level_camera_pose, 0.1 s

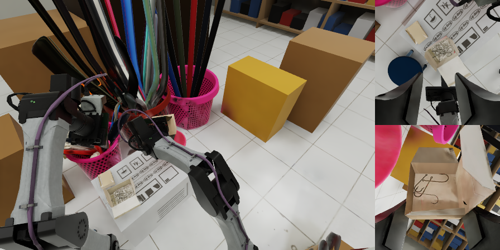R -76 595 563, 18 44 88, -17 -87 47, 72. L -289 485 379, 3 88 47, 100 -1 -5, 46. Camera 796, 0 72 69, 100 0 0
R481649391518544588483413547072 L428621345503588547600499495046

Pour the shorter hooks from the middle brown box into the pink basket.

R480649390529537588469416545068 L428621345503588547600499495048
